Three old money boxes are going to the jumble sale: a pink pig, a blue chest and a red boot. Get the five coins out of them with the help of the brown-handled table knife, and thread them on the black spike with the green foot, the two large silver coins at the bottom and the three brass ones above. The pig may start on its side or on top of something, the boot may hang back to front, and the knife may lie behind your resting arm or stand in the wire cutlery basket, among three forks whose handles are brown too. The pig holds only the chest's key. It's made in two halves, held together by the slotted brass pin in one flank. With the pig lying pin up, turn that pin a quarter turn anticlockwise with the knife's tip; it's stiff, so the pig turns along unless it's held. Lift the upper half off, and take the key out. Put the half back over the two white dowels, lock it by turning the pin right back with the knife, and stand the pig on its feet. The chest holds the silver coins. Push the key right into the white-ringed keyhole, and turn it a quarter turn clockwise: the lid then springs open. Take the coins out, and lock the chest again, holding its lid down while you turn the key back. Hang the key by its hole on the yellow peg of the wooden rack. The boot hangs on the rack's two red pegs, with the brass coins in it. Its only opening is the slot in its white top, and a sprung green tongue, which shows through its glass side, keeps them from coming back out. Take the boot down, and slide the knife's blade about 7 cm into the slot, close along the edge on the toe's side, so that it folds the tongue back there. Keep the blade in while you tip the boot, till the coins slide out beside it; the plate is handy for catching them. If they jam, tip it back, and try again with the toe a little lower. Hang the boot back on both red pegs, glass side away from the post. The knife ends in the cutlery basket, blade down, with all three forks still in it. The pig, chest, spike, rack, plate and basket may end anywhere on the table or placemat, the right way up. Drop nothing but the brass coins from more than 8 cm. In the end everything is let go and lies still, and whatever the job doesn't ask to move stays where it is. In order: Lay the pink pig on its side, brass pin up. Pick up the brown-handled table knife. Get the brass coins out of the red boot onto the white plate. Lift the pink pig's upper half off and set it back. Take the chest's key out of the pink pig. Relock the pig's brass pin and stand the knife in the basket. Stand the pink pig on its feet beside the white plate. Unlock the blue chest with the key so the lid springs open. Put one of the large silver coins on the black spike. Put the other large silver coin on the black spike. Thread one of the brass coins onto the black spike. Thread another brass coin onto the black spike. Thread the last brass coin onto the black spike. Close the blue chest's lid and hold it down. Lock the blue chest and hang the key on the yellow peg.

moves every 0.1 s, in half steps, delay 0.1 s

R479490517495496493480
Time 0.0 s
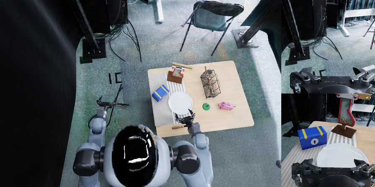C572 R577823322478556580596497528103e581747179 L439820350510556582599501488104e428773197

R457482537490490485480
R439464553491486482485
R457472537495490489500
R462472539495490489489
R465476547489488483490
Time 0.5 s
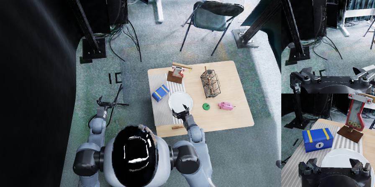C572 R568820330481567572593488536081e591749190 L439820350510556582599501488104e428773197

R459462558491484482492
R466462561489484483489
R472466563486482482490
R483470554490482480493
R494478548487482477484e632340710
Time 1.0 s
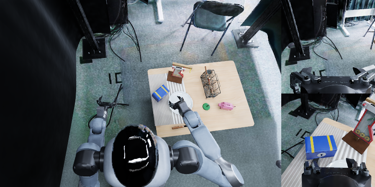C572 R559811344482576562585481549065e615740220 L439820350510556582599501488104e428773197

R498474559484480476485e580350707
R510470561489484479489
R511468565485484480491e513376654
R520462576482480477493e496350666
R527460578482482477495e486344657
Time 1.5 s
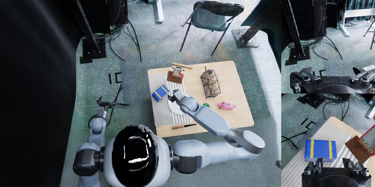C572 R553808353482584551575479562046e629715257 L439820350510556582599501488104e428773197

R541450591480478471481e465314669
R552440606478474466482e443292678
R566436609479478465488e435298658
R583438598487486468495e443320614
R590430606489486468500e435338595
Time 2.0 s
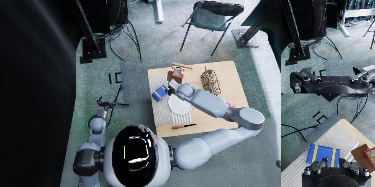C572 R549806361481591537563482576027e624698280 L439820350510556582599501488104e428773197

R572434603487484473500e428376583
R537454582491486484500
R526474563488486487500
R526474563485482489500e424444563
R524468570489484489500e418444559
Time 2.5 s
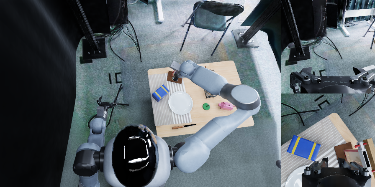C572 R559796379491597522547484587026e609675298 L439820350510556582599501488104e428773197

R541468570489486489500
R543474564485484491500
R547472569488484492500
R532482547495490493500
R532486537496494495500e462500524
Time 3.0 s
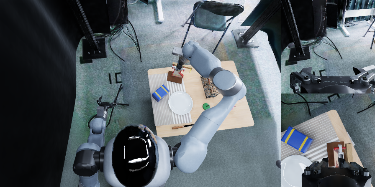C572 R566789393496599510532492594026e591668311 L439820350510556582599501488104e428773197

R526490526492492497500e460504525
R531488533496494495500
R526490528497496497500
R519494520497496497500
R516494517497496497500
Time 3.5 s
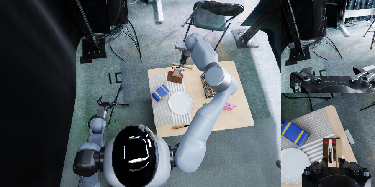C572 R572786399498600504527496596026e584670316 L439820350510556582599501488104e428773197

R512496514
R512496514497498499500
R512496513497496499500
R512496514498496496500
R510496509
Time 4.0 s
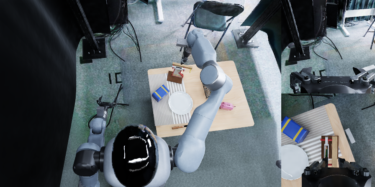C572 R574785402499600501524499597026e581673319 L439820350510556582599501488104e428773197

R504498505
R501500502
hold
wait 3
R500530500
R500552500498500501500
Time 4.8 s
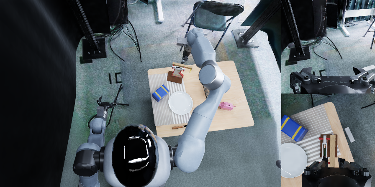C572 R575786404500600502523498597026e579675320 L439820350510556582599501488104e428773197

R498554496
R498536501
R498528505
R496530502
R496528502
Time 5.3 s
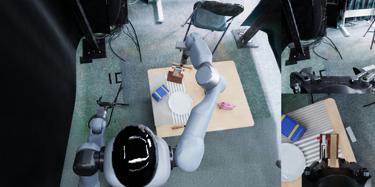C572 R575797403500600500523500597026e578681322 L439820350510556582599501488104e428773197

R496520502
R496510502500500500474
R496502502500500500474
R498498501500500500484
R498498501501500502484
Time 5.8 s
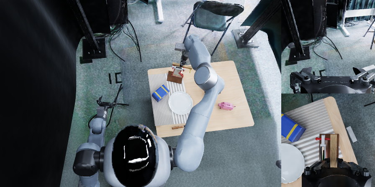C572 R575800403500600500523500597016e578683322 L439820350510556582599501488104e428773197

R498498501501500502484
R498492501
R498484501
R498478501
R500472504
R502474510
R503478514
R503484512
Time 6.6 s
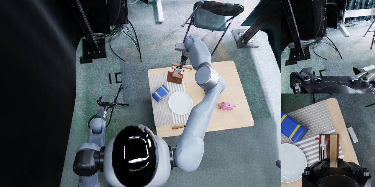C572 R575798402499600499522501597016e578682322 L439820350510556582599501488104e428773197

R502486510
R503486512
R503486512
R503486512
R503486512
R489478511502496499490
R476474510502490499490
R452478509503480501490
R437486504501472502490
R426492500501468502490
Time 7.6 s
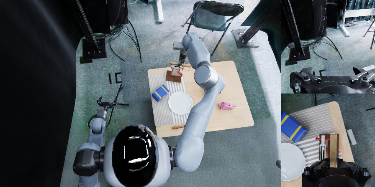C572 R568795403500600500511500599016e575680322 L439820350510556582599501488104e428773197

R423492501501468502490
R425492502500468500490
R426492504500468500490
R427494501501468502490e483504507
R432494502501470502490e489508505
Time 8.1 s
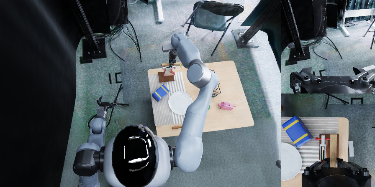C572 R552794403500600500485500599016e569678324 L439820350510556582599501488104e428773197

R452496500501482502490
R461502499500486500490
R467504503500484500490
R473502502501488502490
R477504503501492502490
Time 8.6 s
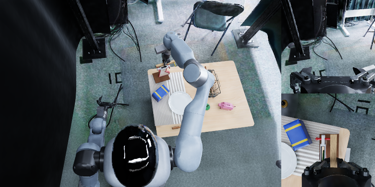C572 R542795403500600500469500595016e565680325 L439820350510556582599501488104e428773197

R484506502500492500490e503514503
R486506502e505516502
R487506501
R497506503
R502506504
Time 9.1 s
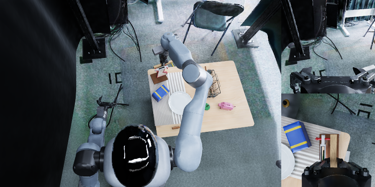C572 R539797403499600499464501593016e565683326 L439820350510556582599501488104e428773197

R500508500
R500508496
R501510493
R501506493e518506497
Re516506498
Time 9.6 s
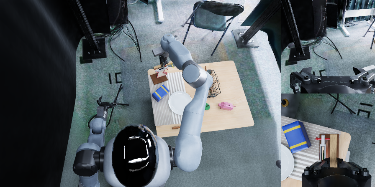C572 R539799402500600499464500593016e565684326 L439820350510556582599501488104e428773197

hold
R495500498
R497500497
R497500497
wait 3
R497502499
R497504499
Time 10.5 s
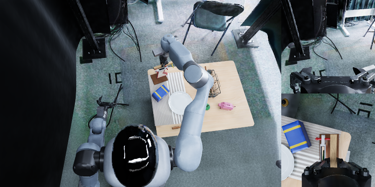C572 R539799402500600500465500594016e567684326 L439820350510556582599501488104e428773197

R497504499500500500514
R497504499500500500510
R499504498500500500508
R500508496
R502508495
R502508495
R502508495
R502482495
R502454495
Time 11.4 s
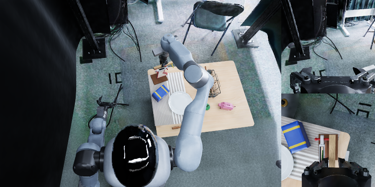C572 R538798402499600500465500594025e567684326 L439820350510556582599501488104e428773197

R515448522500506500512
R528460543500512500512e493518505
R527482539500510500509e490528508
R541496516501508502510
R561504497500508500508
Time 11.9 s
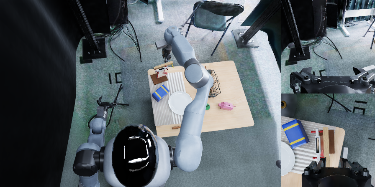C572 R543788408499600500470500596037e567684326 L439820350510556582599501488104e428773197

R581506491499510498505
R549506493499506498500
R545506484499504498505
R557504475500504500505
R577502471497508499500
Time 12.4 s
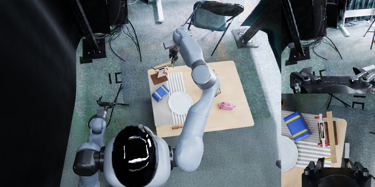C572 R557788407499600501476499597046e575682323 L439820350510556582599501488104e428773197

R549504478
R542506476499504498500
R557506470
R574506464497506499500
R546506475
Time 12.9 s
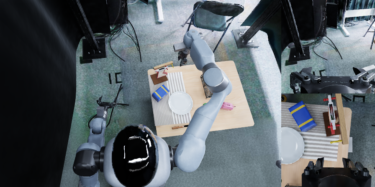C572 R572788401499600501482499598048e586679318 L439820350510556582599501488104e428773197

R543506474498504501509e537500479
R554504467500504500509
R571506463500506500507
R541506475
R543506472497502499500
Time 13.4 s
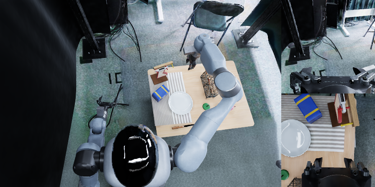C572 R587788394499600501487499599057e597678310 L439820350510556582599501488104e428773197

R552506468497504499500
R570506461497506499500
R544506471
R543506474500504500505
R554506467500504500505
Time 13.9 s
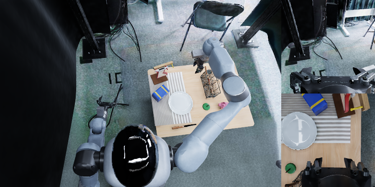C572 R598787389499600500490499599057e603677305 L439820350510556582599501488104e428773197

R572506458497506499500
R543506472
R541506475500502500507e526510474
R554506467500504500507e534512467
R570506459498506501506
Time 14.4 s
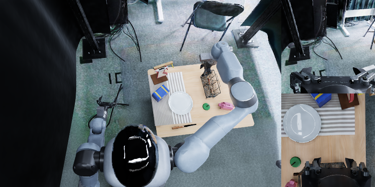C572 R613788381499600501495499600067e610677298 L439820350510556582599501488104e428773197

R541504473
R543506474499504498500
R556506467499506498500
R570508459498506501500
R545508473
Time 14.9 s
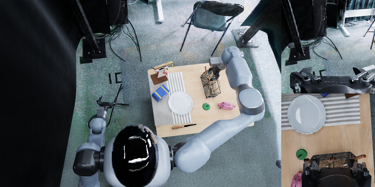C572 R624788375499600501498499600069e616678291 L439820350510556582599501488104e428773197

R547508472499504498500
R555510465499504498500
R568514455497506499500
R544510471
R544512471500504500500
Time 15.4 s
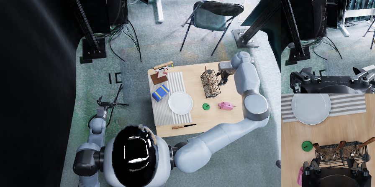C572 R638789367499600501502499600069e620680284 L439820350510556582599501488104e428773197

R553516461500504500500
R569518453497508499500
R544512469
R542516470497504499500
R550524458498504501500
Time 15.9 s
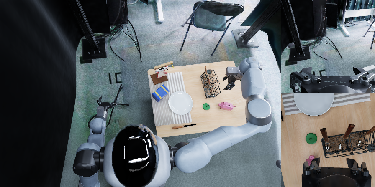C572 R648791360499600501506499600069e623682280 L439820350510556582599501488104e428773197

R565528448499506498500e517524472
R545520462
R533526469498504501500
R538534465498504501500
R553544449497508499500
